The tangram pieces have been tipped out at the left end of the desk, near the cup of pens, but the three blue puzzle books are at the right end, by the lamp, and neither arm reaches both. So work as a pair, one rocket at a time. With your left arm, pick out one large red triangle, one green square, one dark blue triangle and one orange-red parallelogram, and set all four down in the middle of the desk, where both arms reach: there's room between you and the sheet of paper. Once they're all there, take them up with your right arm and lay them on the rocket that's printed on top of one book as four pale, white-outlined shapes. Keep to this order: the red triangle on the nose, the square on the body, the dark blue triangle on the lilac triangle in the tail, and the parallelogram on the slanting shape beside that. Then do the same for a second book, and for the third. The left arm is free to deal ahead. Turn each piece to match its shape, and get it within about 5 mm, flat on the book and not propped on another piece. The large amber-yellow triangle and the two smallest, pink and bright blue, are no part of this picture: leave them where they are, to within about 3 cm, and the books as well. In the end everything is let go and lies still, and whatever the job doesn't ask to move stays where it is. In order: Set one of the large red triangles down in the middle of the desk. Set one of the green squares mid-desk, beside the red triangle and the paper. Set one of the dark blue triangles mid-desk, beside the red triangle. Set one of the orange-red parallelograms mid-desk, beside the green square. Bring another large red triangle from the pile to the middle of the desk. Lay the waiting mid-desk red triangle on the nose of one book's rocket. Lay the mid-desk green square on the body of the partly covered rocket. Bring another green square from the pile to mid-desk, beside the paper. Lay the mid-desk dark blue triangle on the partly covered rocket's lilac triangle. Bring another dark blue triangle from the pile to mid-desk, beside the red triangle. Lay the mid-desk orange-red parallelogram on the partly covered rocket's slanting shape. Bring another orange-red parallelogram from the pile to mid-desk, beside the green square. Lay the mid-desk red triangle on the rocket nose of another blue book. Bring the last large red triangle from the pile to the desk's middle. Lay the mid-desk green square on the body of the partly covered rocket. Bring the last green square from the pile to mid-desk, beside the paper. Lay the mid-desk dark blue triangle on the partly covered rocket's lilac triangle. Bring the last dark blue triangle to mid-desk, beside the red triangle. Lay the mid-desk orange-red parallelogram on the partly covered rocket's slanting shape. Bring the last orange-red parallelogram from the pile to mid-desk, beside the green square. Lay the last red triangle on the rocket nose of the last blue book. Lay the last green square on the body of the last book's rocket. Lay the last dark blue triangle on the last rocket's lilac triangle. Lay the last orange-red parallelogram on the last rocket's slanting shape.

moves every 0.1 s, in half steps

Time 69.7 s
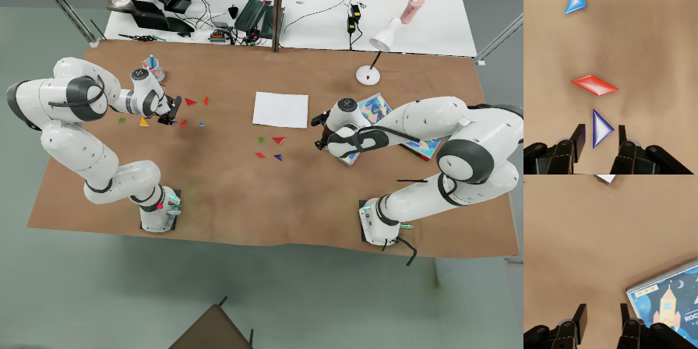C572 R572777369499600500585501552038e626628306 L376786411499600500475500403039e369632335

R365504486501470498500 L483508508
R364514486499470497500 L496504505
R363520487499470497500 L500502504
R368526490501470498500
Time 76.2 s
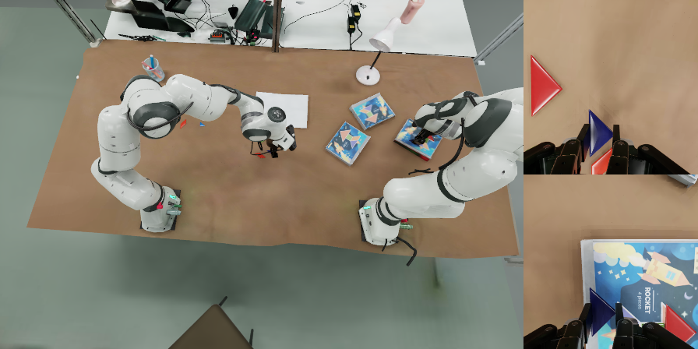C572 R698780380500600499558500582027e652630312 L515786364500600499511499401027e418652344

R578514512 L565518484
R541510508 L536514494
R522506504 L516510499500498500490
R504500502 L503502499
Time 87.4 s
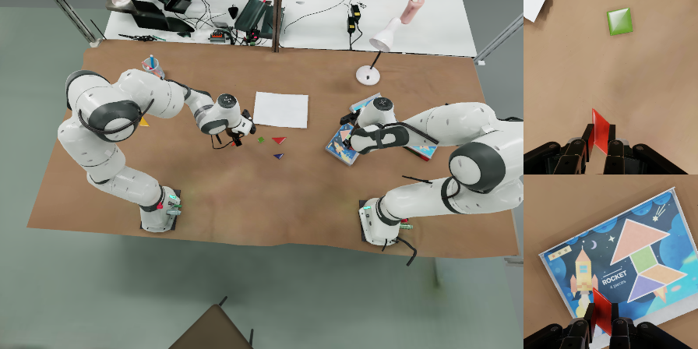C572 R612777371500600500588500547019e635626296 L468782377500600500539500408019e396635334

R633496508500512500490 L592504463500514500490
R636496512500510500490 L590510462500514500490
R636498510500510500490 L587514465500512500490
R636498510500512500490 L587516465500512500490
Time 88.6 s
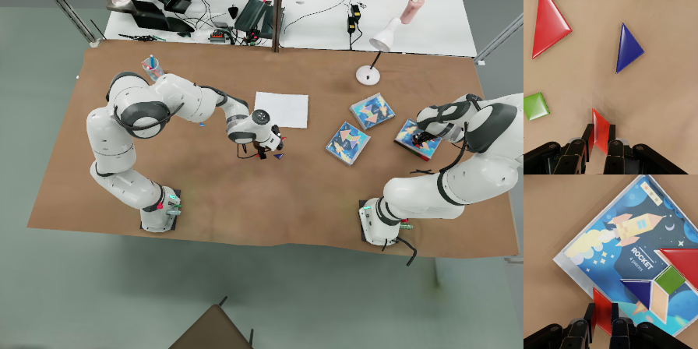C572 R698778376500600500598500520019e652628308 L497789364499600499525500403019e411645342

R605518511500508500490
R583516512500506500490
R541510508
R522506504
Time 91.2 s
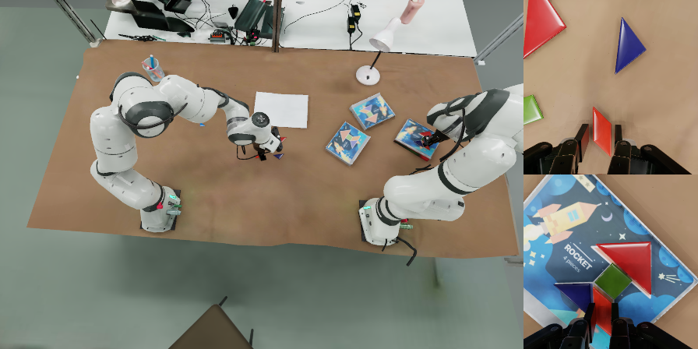C572 R713786377500600500599500516019e658634321 L497792364499600500524500403031e413647343

hold
hold
hold
R498500499500502500514 L500490500
R498500499500500500511 L500480500
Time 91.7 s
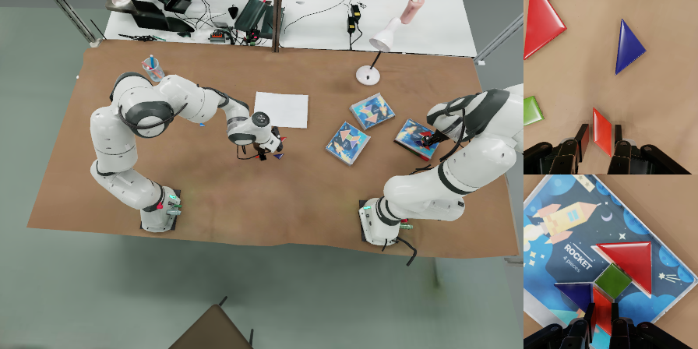C572 R713786377500600500599500515022e658634321 L497792364499600500523500403031e412646343

R499500502500500500511 L497462503
R500500500500500500505 L492452503
R500490500 L473458516500504500520
R500480500 L457468526500506500520
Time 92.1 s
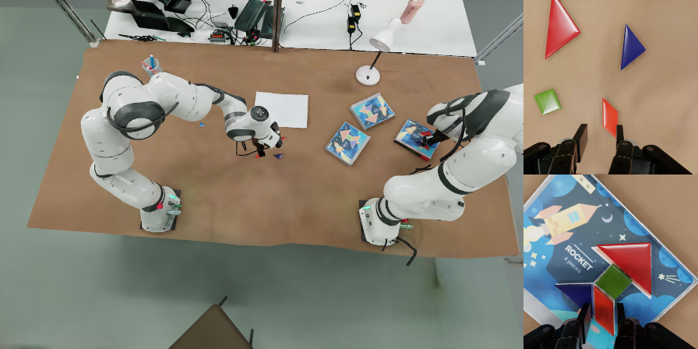C572 R713785377500600500599500516030e658633319 L494783367499600500522500402039e408642340

R494464499 L436486543498510499516
R488458497500498500500 L427494552498512499507
R459464499500492500520 L420500558498514499500
R435476499498486499520 L422498559501514498500
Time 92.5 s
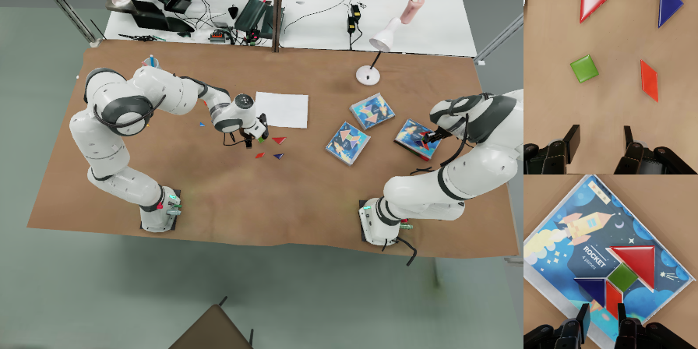C572 R710778377500600501598500518032e655630313 L481783377499600499514500401050e401639340

R397490503498478499518 L421498556501514498500
R378498506500474500509 L419498557500514500500
R366500504500472500500 L420500558500514500500
R364500503500472500500 L421498561501514498500
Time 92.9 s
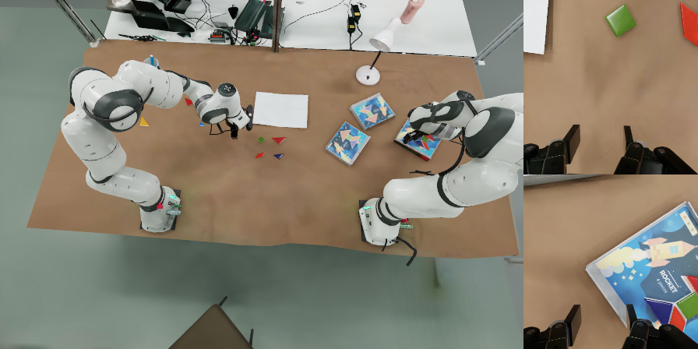C572 R682777379499600500592501539051e648627304 L463782392499600500502500400050e393637341

R363500505500472500500 L420498558501514498500
R363500505501472498500 L418498559500514500500
R365502506501472498500 L421498561500514500500
R365500506500472500500 L423500557500514500500
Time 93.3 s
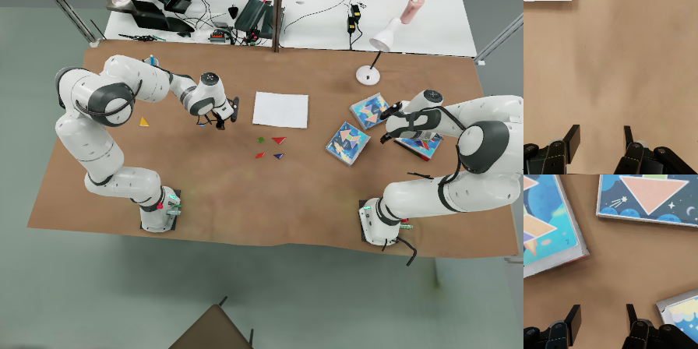C572 R653777380500600500581500559051e642626300 L446782405499600500492500400050e386636343

R364500508500472500500 L421500561500514500500
R362500507500472500500 L421500561498514499500
R361500506500472500500 L425500562498514499500
R362500507499472502500 L423500562500514500500
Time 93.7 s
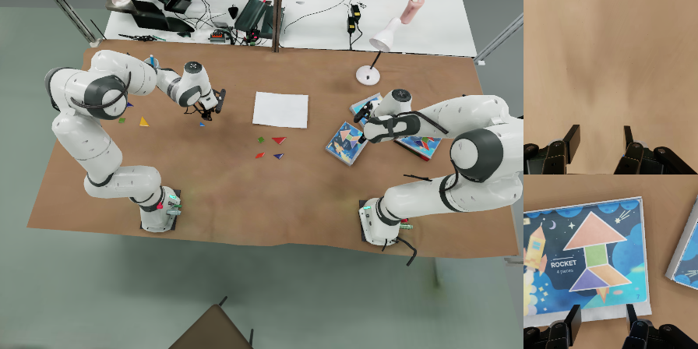C572 R627776381500600501568499574051e638626300 L431782416499600500483500402050e381637345

R362502509497472501500 L424500560500514500500
R364502508498472499500 L422500559500514500500
R363502510498472499500 L421504563500514500500
R364502508498472499500 L422508563500514500500
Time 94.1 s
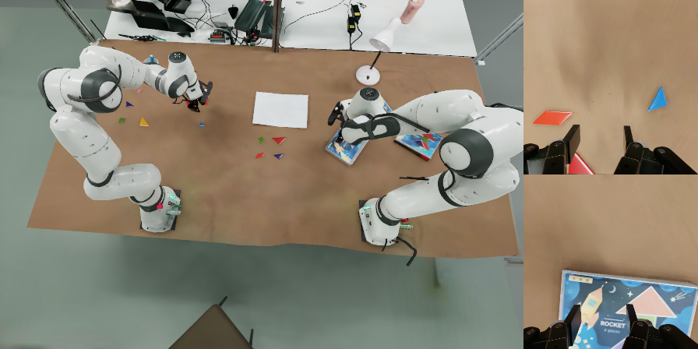C572 R594776382500600500547500588051e631628307 L412783431500600500471500404050e374640350

R364502508498472499500 L424514560500514500500
R363502510500472500500 L426516561500514500500
R363506510500472500500 L438516549499512502500
R365510511498472499500 L454514538499510502500
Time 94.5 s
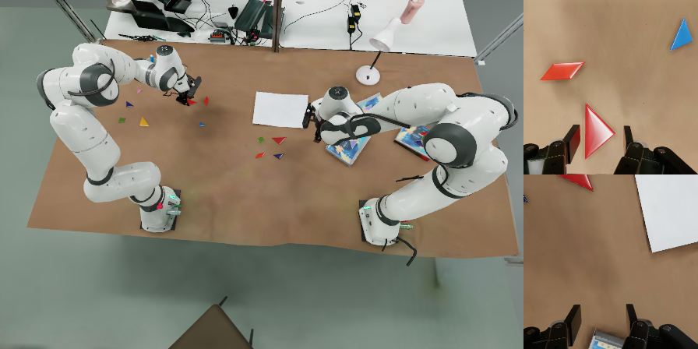C572 R565777384499600500527500596051e622632317 L398786442500600500463500407050e368645356

R365518511499472497500 L479510521
R363522510499472497500 L489506510
R366530509501472498500 L495504502
R370532510501474498500
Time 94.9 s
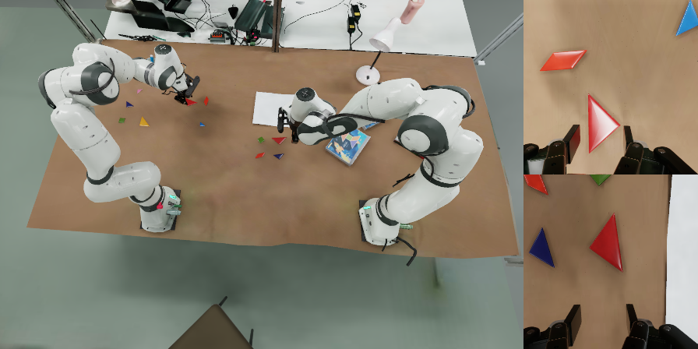C572 R536781385499600500505500600051e611641328 L396787444500600500461500408050e366646357

R396532511501480498500
R417528508499484497500
R456518509498490499500
R479514503
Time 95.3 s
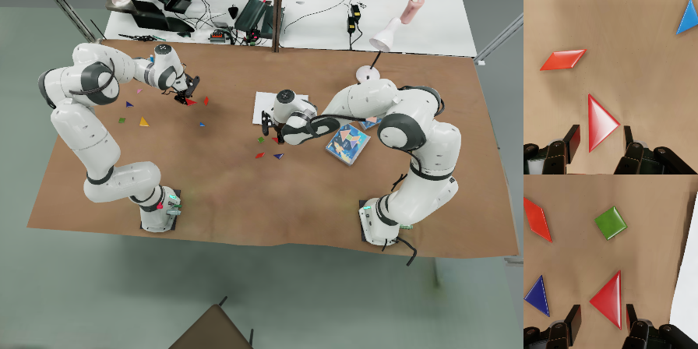C572 R522786386499600499495500600051e603650335 L395787444499600500461500408050e366647357

R497508501
R498504499
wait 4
R500512500 L501508498
R502520501 L499516497
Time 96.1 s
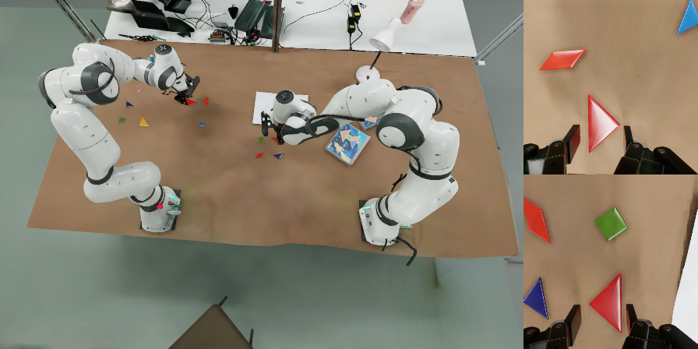C572 R521787386500600499495501600051e603651335 L396787444499600500461500408050e366647358

R501526503 L499524497
R499526502503498499500 L498526499
R499520502 L500520500
R498516499 L500516500
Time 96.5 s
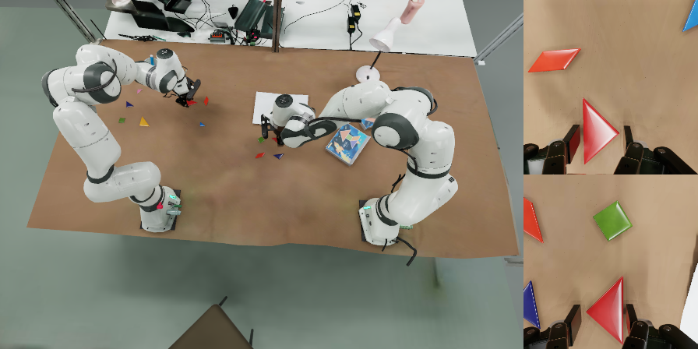C572 R522792386500600500494500600051e601653337 L396792444500600500461500408050e366649360

R501508503 L499508502
R501506503 L499506502
hold
hold
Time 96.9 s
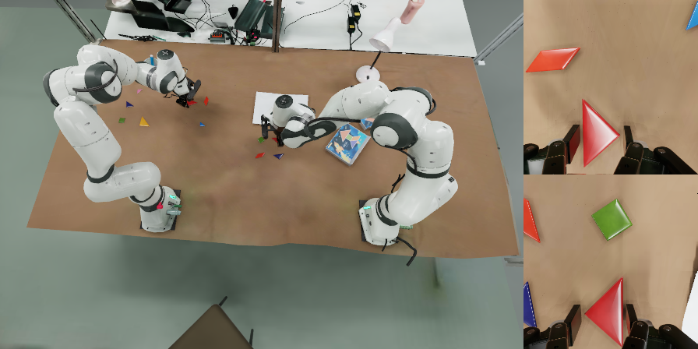C572 R522794386500600500494500600051e601654337 L396794444500600500461500408050e366650361

R499502502500500500460 L498500499500500500460
R499502502500500500460 L498502499500500500460
R500502500500500500460 L500500500500500500460
R503498499500500500460 L501502498500500500460
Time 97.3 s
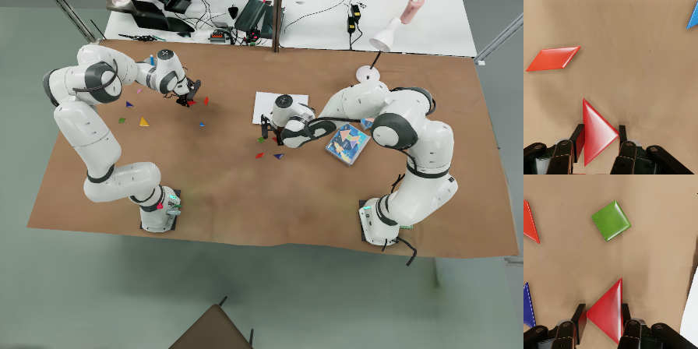C572 R521793386500600500494500600040e601654337 L395794444499600500461500408040e366650361

R501498498500500500460 L501502498500500500460
R501498498500500500460 L501502498500500500460
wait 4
R501488498 L501490498
R501476498 L501480498
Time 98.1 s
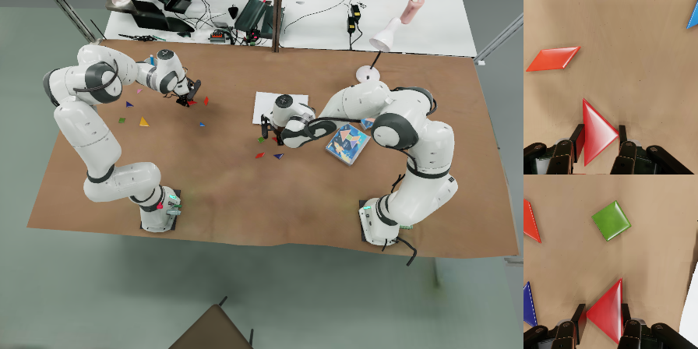C572 R521792386500600500494500600040e601653337 L396793444499600500461500408040e366649360

R506456501 L504460495
R513444501 L509448491498502499490
R541442508497496501490 L536450479498508499490
R564446510497494501490 L561460469498512499490
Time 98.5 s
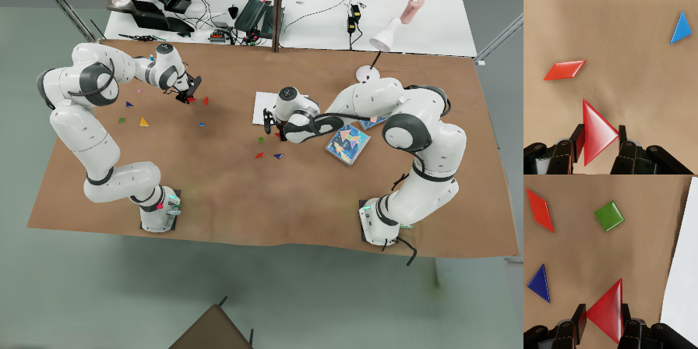C572 R527781387500600500493500600040e607646333 L400784442499600500458500409040e368645355

R599462519497490501490 L598480450498516499490
R618476521500488500490 L614492443500518500490
R630492524499488502490 L628500438500522500490
R631498525499486502490 L627498440502522501490
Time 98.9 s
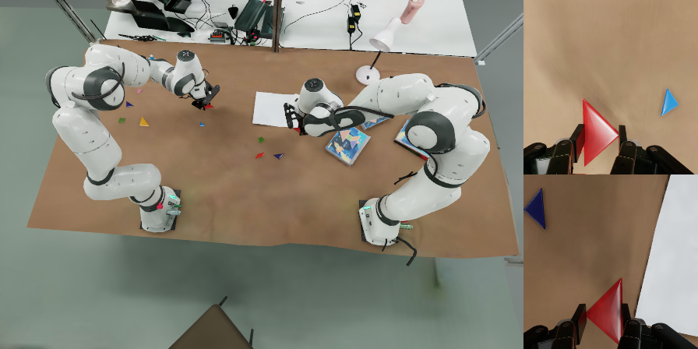C572 R552776393501600500484500599040e619638327 L426783430500600500444500417040e376642353

R629500526499486502490 L624496441500522500490
R629500526499486502490 L624496441500522500490
R629500526499486502490 L626498441500522500490
R630498529499488502490 L627500444501522503490
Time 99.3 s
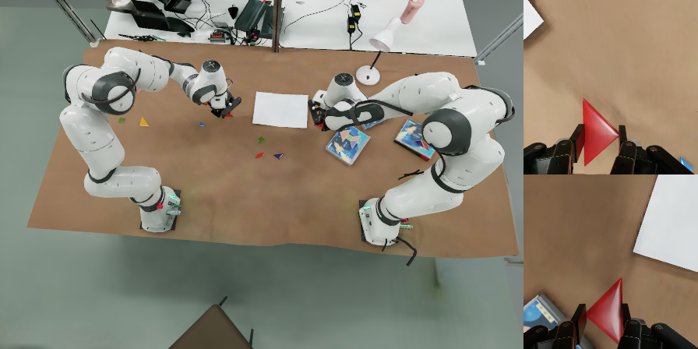C572 R577776398500600500476501597040e627634324 L450782418501600500432501427040e384643353

R630498529499488502490 L629500445499522502490
R629500526500486500490 L629498445499522502490
R630500529502486501490 L626498446500522500490
R627500530501486503490 L627500444502522501490
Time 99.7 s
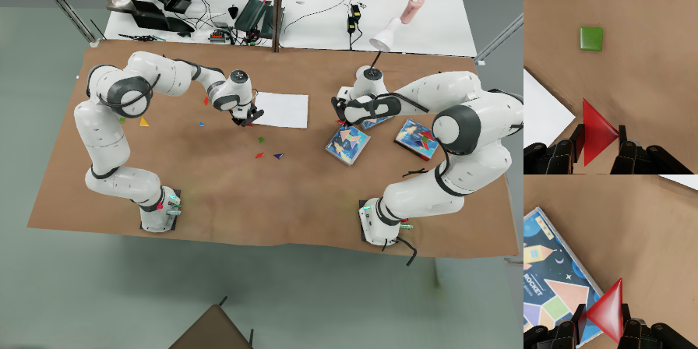C572 R605776404501600500467500594040e634632321 L477782405500600500420500440040e394647355

R632504530499486502490 L630506443502522501490
R632508530500486500490 L631510446499520502490
R624514531500486500490 L627514448499520502490
R622518532500488500490 L624516451499520502490
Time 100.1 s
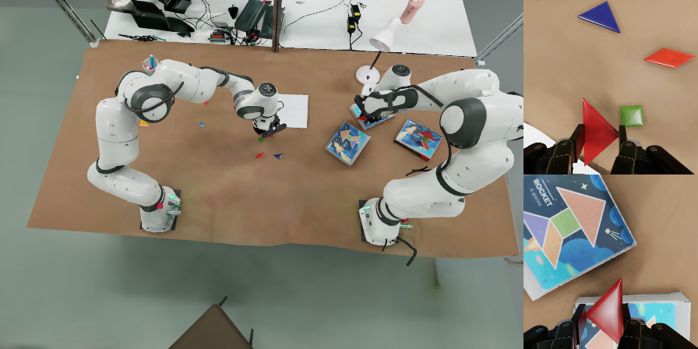C572 R636778411500600500457500590040e642633323 L508785391500600500410500456040e410658357

R600520526499490502490 L600518460502518501490
R580518522499490502490 L579518472502514501490
R538514513 L542512491500508500490
R518510508 L521506498
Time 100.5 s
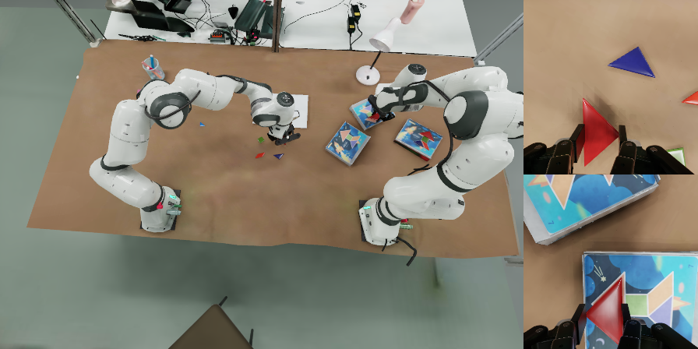C572 R650781414500600499452500588040e647635328 L522789384500600500407500463040e420666357

R501506503 L503500503
hold
L502496501
L501496503
L501496503
hold
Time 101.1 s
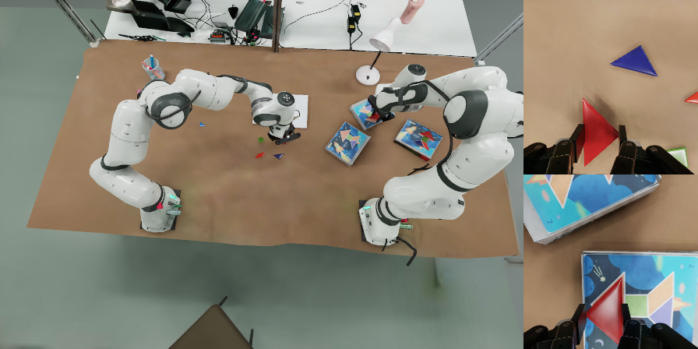C572 R650782415500600500452500588040e647636329 L523789385500600500407500463040e420667358

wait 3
R499504502495500496490 L500506500
R500510504490500493490 L500512500
R500514504484500491490 L500518500
R502516505483500490490 L501518503
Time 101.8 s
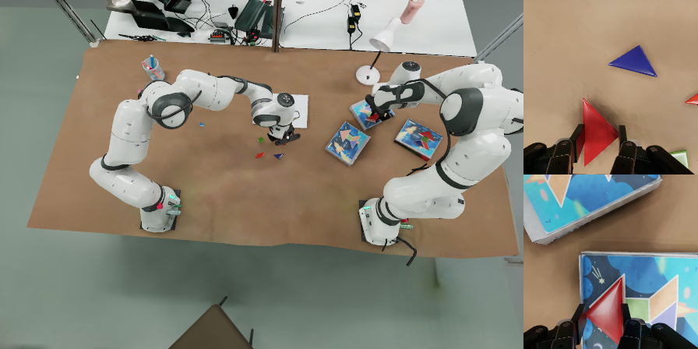C572 R650784415504600492452509587040e647638332 L522791385500600500407500464040e420668358

R504512502486500491490 L502514501
R501508503490500493490 L504510502
R503504499495500496490 L504506502
L502504501
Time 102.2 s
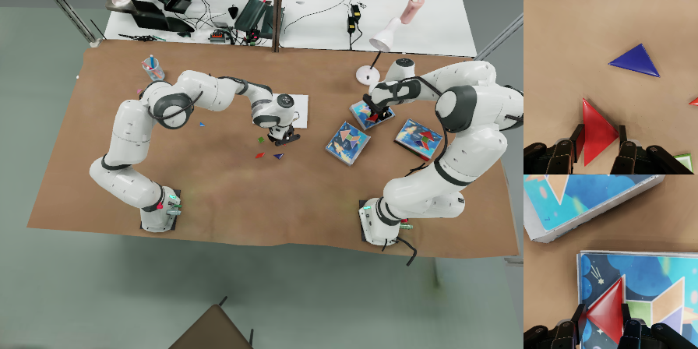C572 R650786415507599486452516586040e647640336 L522793385500600500407500464040e421669358

L502504501502500501514
L502502501502500501511
L502502501500500500511
L502502501500500500505
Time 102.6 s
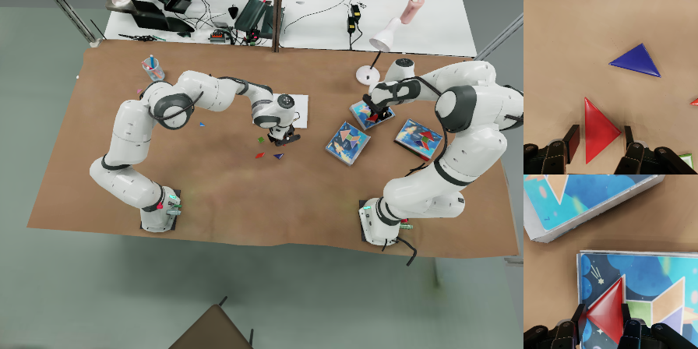C572 R650786415507599486452516586040e647640336 L522793385500600500407500464051e421669358

hold
hold
hold
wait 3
R500500500500500500514 L500490500
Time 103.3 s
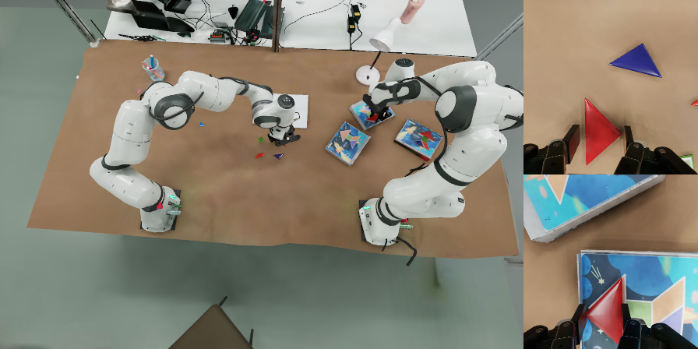C572 R651786415508599486452516586040e647640336 L523793385499600500407500464051e421668358

R500500500500500500511 L500478500
R500500500500500500511 L493460501
R500500500500500500506 L485450500500498500500
R500490500 L454458503498492499488
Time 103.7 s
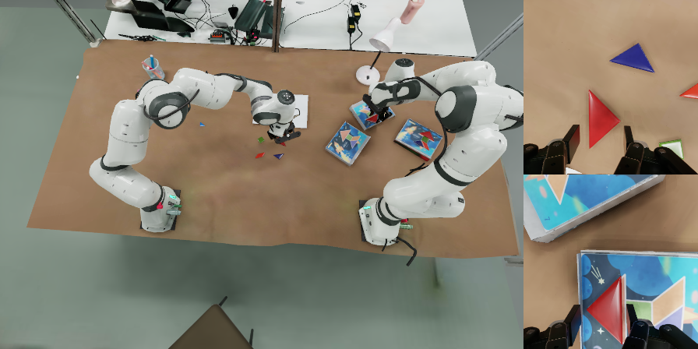C572 R651785415508599486452516586051e646640335 L521785386499600501407500463049e418664357

R500480500 L429468505498490499488
R496464498500502500500 L396486511498486499491
R488458497 L378494512501482498500
R464464492499508502487 L363500512501480498500
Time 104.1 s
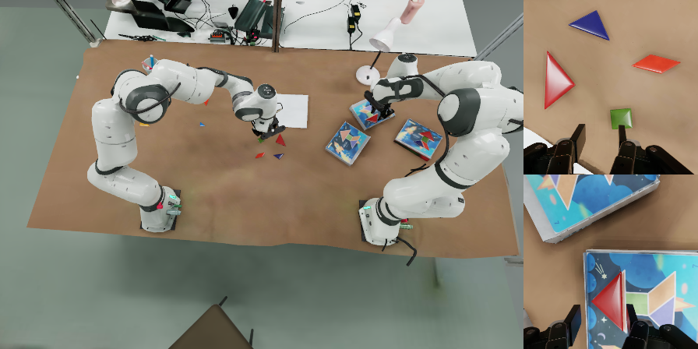C572 R649778415508599486454516587050e645637331 L499782389499600501412500452039e406652354

R444474487499514502487 L361498511499480497500
R415490483501522503490 L362498513498480499500
R401498481503528503500 L364498514500482500500
R391502478504528502500 L364498512500482500500
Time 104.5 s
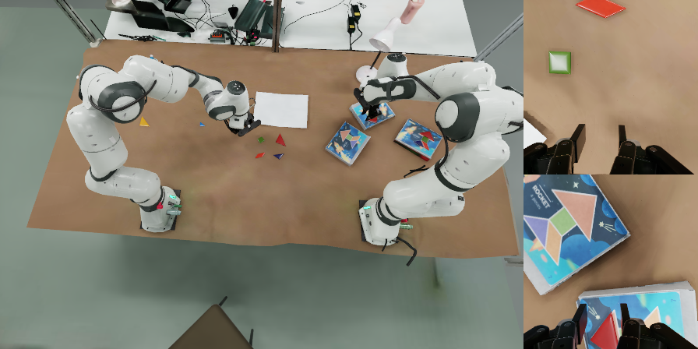C572 R631776412504599487470514594038e641635328 L470782393499600500420499439039e392641348

R389500478504528502500 L365498511499480497500
R388498479502530501500 L364498514499480497500
R390500480502530501500 L364500514501482498500
R390502480504530502500 L366498513500482500500
